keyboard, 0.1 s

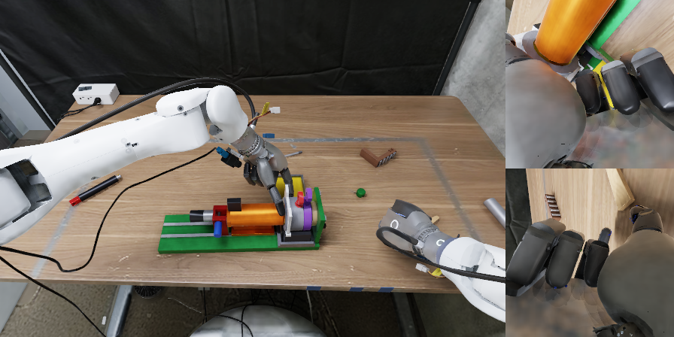R 348 603 332, 65 65 39, 51 1 -86, 35, tips -59 -143 228, -56 -188 228, -27 -140 130, -8 -146 121, 9 -152 116. L 49 545 373, 3 74 -67, 23 65 72, 94, tips -74 119 217, -78 232 214, -28 152 127, -8 158 118, 9 162 111. Camera 642, -1 74 67, 100 2 0

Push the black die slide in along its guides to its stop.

R> d4 f2 w2 l1 x1 L> r1 w4 z2
